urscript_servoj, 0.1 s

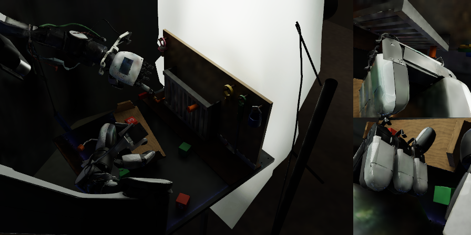R joints -44 -68 36 -145 -37 -18, 392 -50 96, 67 -17 -72, -25 -97 0, 34, tips 37 101 65, 38 40 72, 24 73 2, 39 70 -12, 51 69 -27. L joints 25 -55 73 76 -26 33, 521 188 109, 28 10 -95, 46 -88 5, 84, tips 4 -131 89, 6 -22 91, 14 -77 23, 30 -77 13, 48 -76 3. Camera 55 -595 775, 47 58 -67, 77 -63 0
servoj([-0.7639, -1.1879, 0.6263, -2.5374, -0.6464, -0.3149]) # right
rq_move(167) # right
set_thumb([0.037, 0.101, 0.065]) # right
set_index([0.038, 0.040, 0.072]) # right
set_middle([0.024, 0.073, 0.002]) # right
set_ring([0.039, 0.070, -0.012]) # right
set_little([0.051, 0.069, -0.027]) # right
servoj([0.4323, -0.9588, 1.2806, 1.3187, -0.4620, 0.5719]) # left
rq_move(31) # left
set_thumb([0.004, -0.131, 0.089]) # left
set_index([0.006, -0.022, 0.091]) # left
set_middle([0.014, -0.077, 0.023]) # left
set_ring([0.030, -0.077, 0.013]) # left
set_little([0.048, -0.076, 0.003]) # left

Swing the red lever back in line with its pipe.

rq_move(172) # right
set_thumb([0.037, 0.100, 0.065]) # right
set_index([0.038, 0.041, 0.072]) # right
servoj([0.4988, -0.9607, 1.3277, 1.2735, -0.4762, 0.5631]) # left
rq_move(17) # left
